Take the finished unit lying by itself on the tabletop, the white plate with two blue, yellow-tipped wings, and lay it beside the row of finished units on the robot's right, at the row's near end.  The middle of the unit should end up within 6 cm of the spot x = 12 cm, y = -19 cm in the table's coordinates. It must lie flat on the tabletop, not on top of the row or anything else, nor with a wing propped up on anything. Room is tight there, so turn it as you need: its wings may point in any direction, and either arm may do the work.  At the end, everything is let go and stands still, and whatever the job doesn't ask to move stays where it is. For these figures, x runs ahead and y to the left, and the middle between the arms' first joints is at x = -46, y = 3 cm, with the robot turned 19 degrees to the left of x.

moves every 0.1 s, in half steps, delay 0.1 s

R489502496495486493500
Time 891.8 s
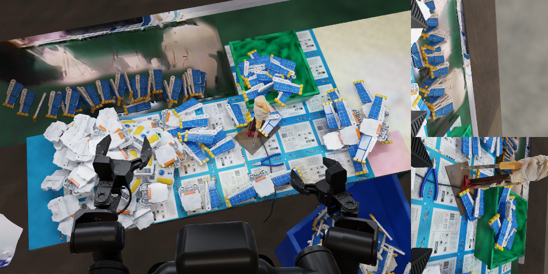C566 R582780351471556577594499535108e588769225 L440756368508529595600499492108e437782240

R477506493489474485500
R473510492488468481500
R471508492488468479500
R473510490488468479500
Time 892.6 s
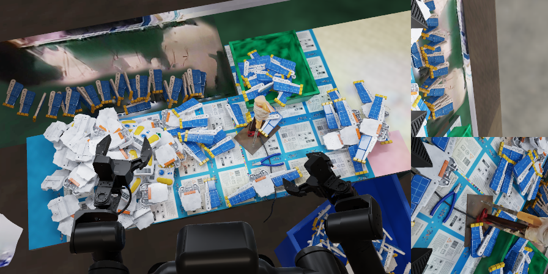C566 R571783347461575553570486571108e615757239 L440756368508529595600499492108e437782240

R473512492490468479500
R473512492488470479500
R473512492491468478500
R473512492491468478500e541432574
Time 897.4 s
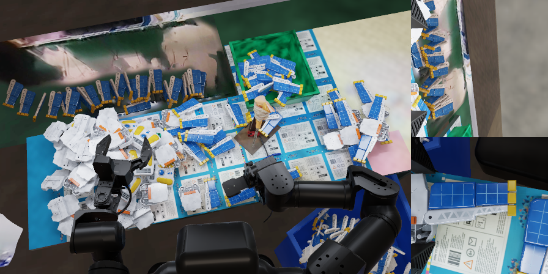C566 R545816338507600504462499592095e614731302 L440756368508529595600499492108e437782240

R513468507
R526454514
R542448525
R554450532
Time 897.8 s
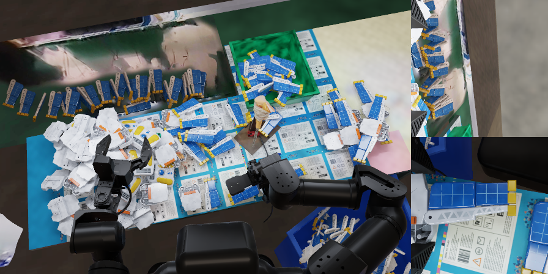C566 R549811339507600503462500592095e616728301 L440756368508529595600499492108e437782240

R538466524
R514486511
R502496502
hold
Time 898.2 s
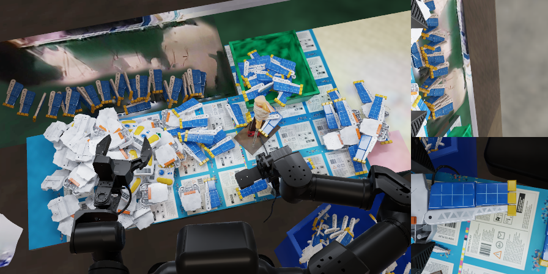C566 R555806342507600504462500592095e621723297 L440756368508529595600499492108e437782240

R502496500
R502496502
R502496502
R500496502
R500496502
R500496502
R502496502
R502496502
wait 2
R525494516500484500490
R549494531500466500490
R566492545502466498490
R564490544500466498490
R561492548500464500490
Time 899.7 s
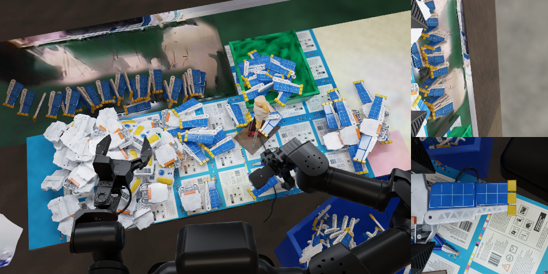C566 R563805347507600504441501581095e626719292 L440756368508529595600499492108e437782240

R562492552502464500490
R562494554502466500490
R557494557502466500490
R537494539502482498490
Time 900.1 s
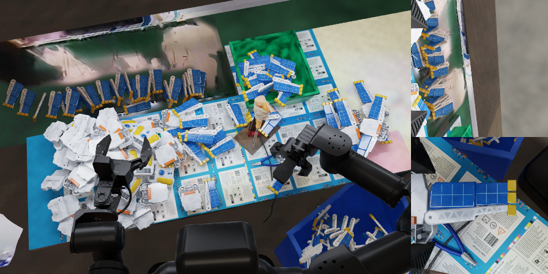C566 R575804357505600505420500560095e628715291 L440756368508529595600499492108e437782240

R528498541502482500490
R532502550500470500490
R535500548502480498490
R524516540502484500490
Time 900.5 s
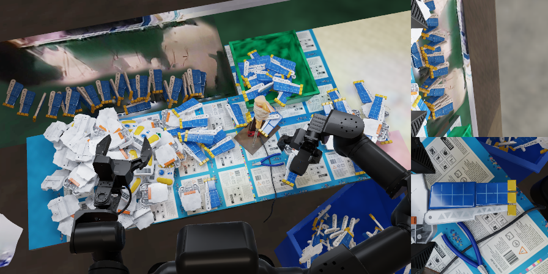C566 R583804365504600507411500546095e625715295 L440756368508529595600499492108e437782240

R520530533500482502490e473522531
R522532529498486500490e471522529
R513528523500488500490
R507518516500492500490
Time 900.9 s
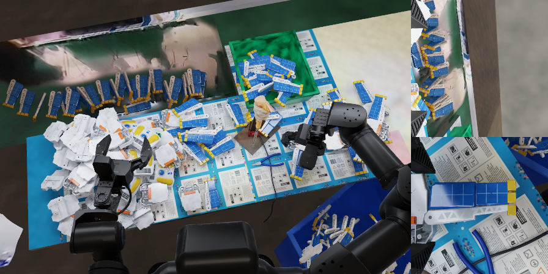C566 R587809372503600508406500535095e621718300 L440756368508529595600499492108e437782240

R502516509
R501518506
R500518502
R500518498500498500490
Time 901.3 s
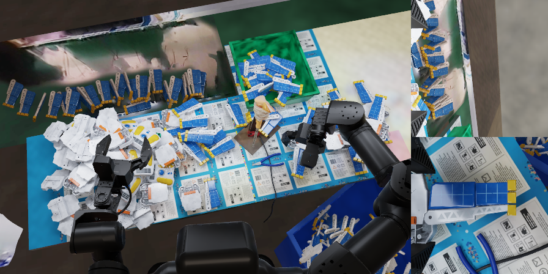C566 R588812374503600508405500533095e618719303 L440756368508529595600499492108e437782240

R498518500
R498516500
R498516500
R500512498
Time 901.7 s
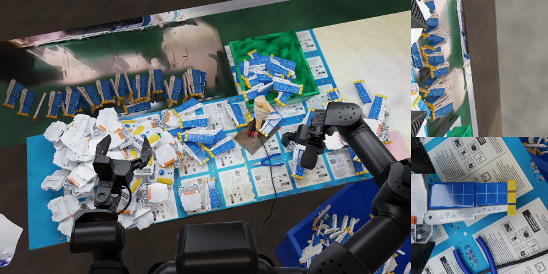C566 R588815374503600508405500532095e618720303 L440756368508529595600499492108e437782240

R498508498
R498504500
hold
hold
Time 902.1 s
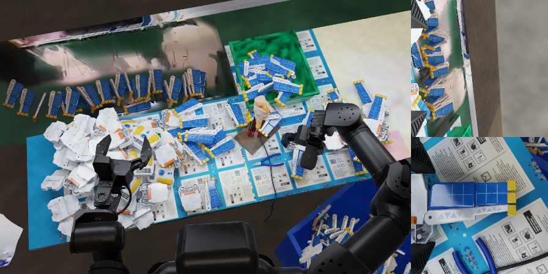C566 R589816374503600508405500532095e617721303 L440756368508529595600499492108e437782240

hold
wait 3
R498500498500498500514
R498500498500498500514
R498500498500500500511
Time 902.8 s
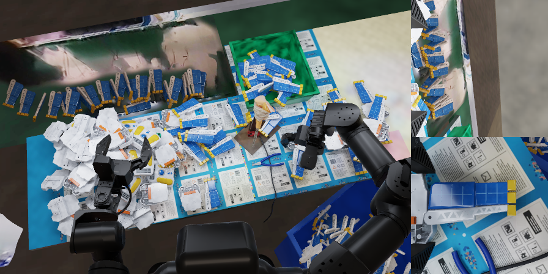C566 R588816374503600508405500531099e617721303 L440756368508529595600499492108e437782240

R500500500500500500506
hold
hold
hold
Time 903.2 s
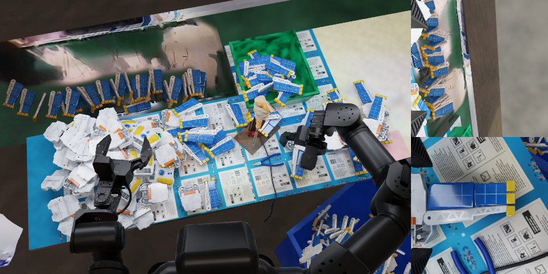C566 R588816374503600508405500531108e618720303 L440756368508529595600499492108e437782240

hold
R500480498
R498460498
R500428498
R499408496
R498398498
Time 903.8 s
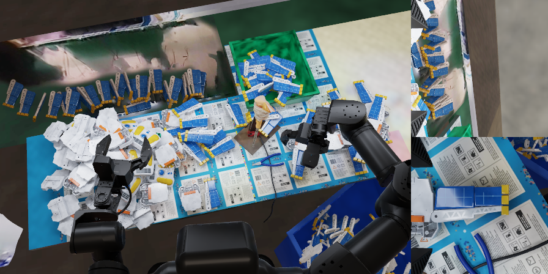C566 R588807373503600507405501531108e620718302 L440756368508529595600499492108e437782240

R498398498
R500438502
R501478504
hold
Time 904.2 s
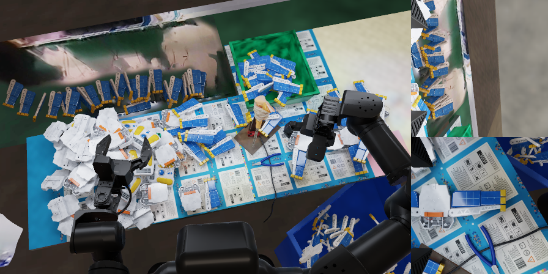C566 R587792372502600508405500531108e623713299 L440756368508529595600499492108e437782240

hold
hold
hold
hold
hold
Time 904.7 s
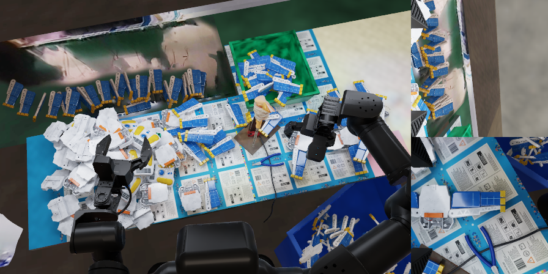C566 R588791372503600508405500531108e623713299 L440756368508529595600499492108e437782240

hold
hold
hold
hold
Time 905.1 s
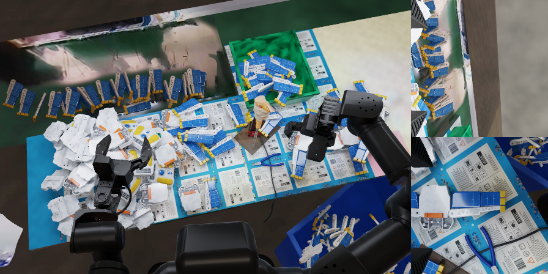C566 R588791372503600508405500531108e623713299 L440756368508529595600499492108e437782240

hold
hold
hold
hold
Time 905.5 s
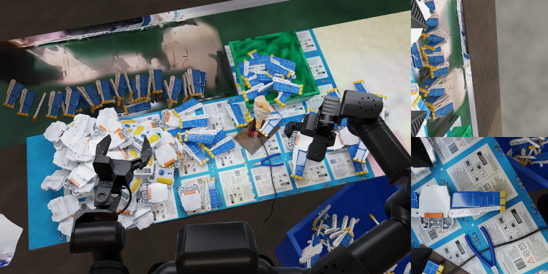C566 R588791372503600508405500531108e623713299 L440756368508529595600499492108e437782240

done
